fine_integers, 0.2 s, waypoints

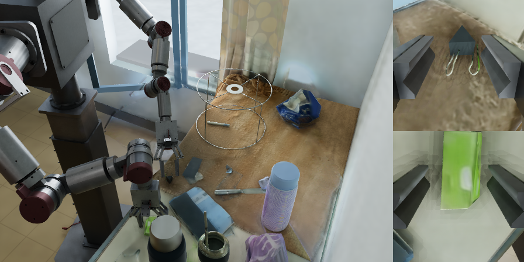R 360 -342 16, 0 2 -100, -99 -17 -1, 52. L 371 -123 30, 24 -71 -66, -95 -32 0, 41. Camera 650 -1019 1041, -15 75 -65, 98 19 0
36006,-34220,1632,-23929,20122,104,5155,37106,-12306,3031,20243,-14545,9099,4139

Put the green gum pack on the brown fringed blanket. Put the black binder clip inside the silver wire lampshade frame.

36019,-34223,1632,-23929,20122,104,926,37059,-12390,3039,20281,-14495,9015,0
